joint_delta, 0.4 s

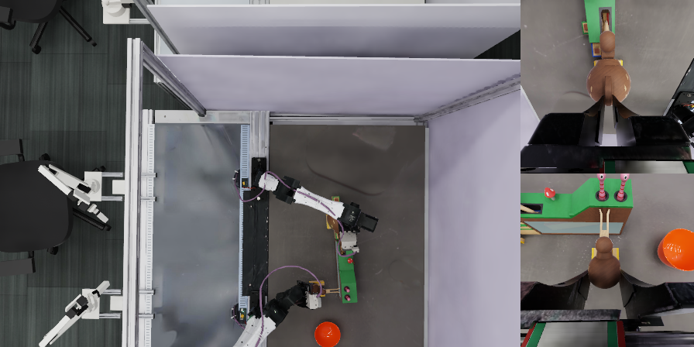R joints 47 54 25 -11 37 24, 239 -180 95, 85 5 -53, 7 -100 3, 54. L joints -22 112 115 -82 21 63, 359 136 187, 3 -39 -92, -100 -7 0, 13. Camera 56 289 2009, -3 2 -100, 100 1 -3

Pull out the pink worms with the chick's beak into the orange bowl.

R500496512516496495459 L492508512492480484487
